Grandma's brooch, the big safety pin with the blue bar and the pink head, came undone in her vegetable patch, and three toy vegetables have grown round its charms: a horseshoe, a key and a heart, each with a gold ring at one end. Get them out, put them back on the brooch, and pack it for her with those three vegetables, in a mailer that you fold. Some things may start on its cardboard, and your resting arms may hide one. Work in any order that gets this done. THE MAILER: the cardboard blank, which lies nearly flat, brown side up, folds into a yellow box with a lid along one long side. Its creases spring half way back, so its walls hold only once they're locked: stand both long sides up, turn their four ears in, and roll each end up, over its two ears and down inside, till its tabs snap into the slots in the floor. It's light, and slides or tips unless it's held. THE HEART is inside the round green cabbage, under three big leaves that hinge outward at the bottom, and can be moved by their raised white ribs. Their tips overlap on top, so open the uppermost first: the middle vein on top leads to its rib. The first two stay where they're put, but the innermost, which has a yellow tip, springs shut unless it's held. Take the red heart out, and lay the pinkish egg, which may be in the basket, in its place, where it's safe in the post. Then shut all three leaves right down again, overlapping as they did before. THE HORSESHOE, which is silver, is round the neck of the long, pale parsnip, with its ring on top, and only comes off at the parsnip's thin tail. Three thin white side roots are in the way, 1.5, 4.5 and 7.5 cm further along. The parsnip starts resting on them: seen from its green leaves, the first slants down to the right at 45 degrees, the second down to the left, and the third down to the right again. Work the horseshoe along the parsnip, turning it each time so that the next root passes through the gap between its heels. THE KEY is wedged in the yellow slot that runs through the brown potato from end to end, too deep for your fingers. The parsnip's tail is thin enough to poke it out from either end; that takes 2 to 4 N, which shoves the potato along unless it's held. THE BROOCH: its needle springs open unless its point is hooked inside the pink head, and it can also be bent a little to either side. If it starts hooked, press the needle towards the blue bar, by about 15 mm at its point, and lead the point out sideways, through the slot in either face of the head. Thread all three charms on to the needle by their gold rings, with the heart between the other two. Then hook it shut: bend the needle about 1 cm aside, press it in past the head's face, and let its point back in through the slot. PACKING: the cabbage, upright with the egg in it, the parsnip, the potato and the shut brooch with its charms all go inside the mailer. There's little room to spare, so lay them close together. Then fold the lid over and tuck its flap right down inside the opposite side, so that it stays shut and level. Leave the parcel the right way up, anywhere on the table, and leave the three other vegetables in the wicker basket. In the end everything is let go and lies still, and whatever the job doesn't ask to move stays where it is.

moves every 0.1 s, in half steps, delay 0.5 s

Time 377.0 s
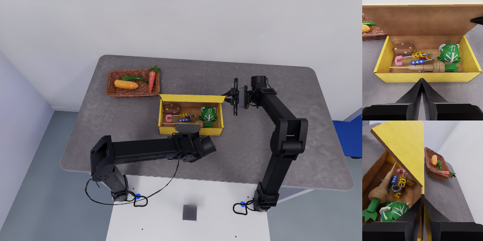C560 R547695394409535524505452588003 L516698358502557582600503496000

R496524474542498499498
R496526474542498499498
R497528476542498499498 L501522520
R497528478542498499498 L500542540
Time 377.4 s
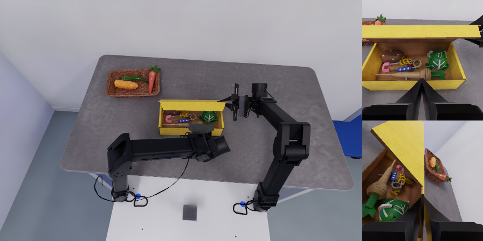C560 R547698390409530529504437578003 L528697360502552585600501497000

R497516486526500500498 L498554540
R498506494510500499498 L503554524
R496500498 L507550518
R496500498 L505548522
